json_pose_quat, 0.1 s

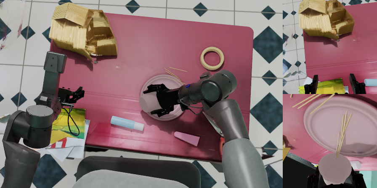R 371 -24 63, -3 68 -73, -84 -41 -35, 60. L 369 221 170, 57 -7 -82, -13 -99 0, 70. Camera 93 -13 1279, 24 2 -97, 7 -100 0
{"right": {"position": [0.371, -0.024, 0.063], "rotation": [0.315, -0.818, 0.443, 0.190], "gripper": 0.060}, "left": {"position": [0.369, 0.221, 0.170], "rotation": [0.019, 0.952, -0.064, 0.300], "gripper": 0.070}}

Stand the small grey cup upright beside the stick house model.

{"right": {"position": [0.366, -0.018, 0.063], "rotation": [0.319, -0.813, 0.444, 0.201], "gripper": 0.047}, "left": {"rotation": [0.018, 0.952, -0.064, 0.300]}}
